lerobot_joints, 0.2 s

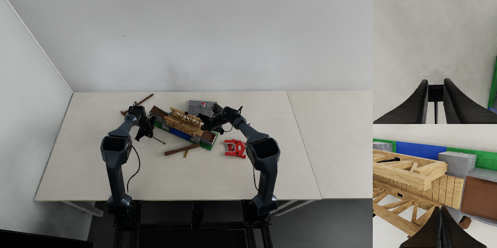R joints 20 113 -79 36 46 20, 403 -70 111, 21 47 -86, -36 -78 -52, 0. L joints -8 121 -85 -7 60 -62, 400 226 48, -1 -10 -100, 84 -54 5, 16. Camera -170 17 1070, 53 0 -85, -1 -100 -1
{"right_j1.pos": 19.9, "right_j2.pos": 113.0, "right_j3.pos": -79.4, "right_j4.pos": 36.4, "right_j5.pos": 45.6, "right_j6.pos": 20.3, "right_grip.pos": 0, "left_j1.pos": -7.6, "left_j2.pos": 120.5, "left_j3.pos": -85.0, "left_j4.pos": -7.1, "left_j5.pos": 59.7, "left_j6.pos": -61.9, "left_grip.pos": 16}

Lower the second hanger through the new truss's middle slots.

{"right_j1.pos": 19.9, "right_j2.pos": 113.0, "right_j3.pos": -79.4, "right_j4.pos": 36.4, "right_j5.pos": 45.6, "right_j6.pos": 20.3, "right_grip.pos": 0, "left_j1.pos": -10.9, "left_j2.pos": 111.7, "left_j3.pos": -79.9, "left_j4.pos": -6.5, "left_j5.pos": 49.2, "left_j6.pos": -54.1, "left_grip.pos": 0}
